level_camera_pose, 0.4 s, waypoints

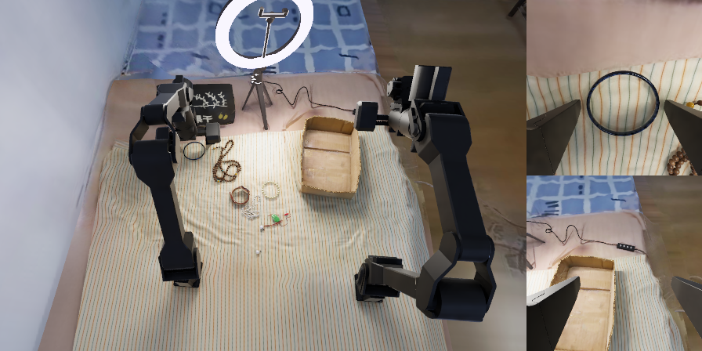R 305 562 470, 7 69 72, 100 -2 -7, 86. L -209 816 537, 1 100 1, 99 -1 11, 79. Camera 831, 1 88 48, 100 -2 0
R576641367507569572600498493086 L448704384501600501599499511079

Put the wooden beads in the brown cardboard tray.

R576640367507569572600498493086 L448701384501600501599499511074
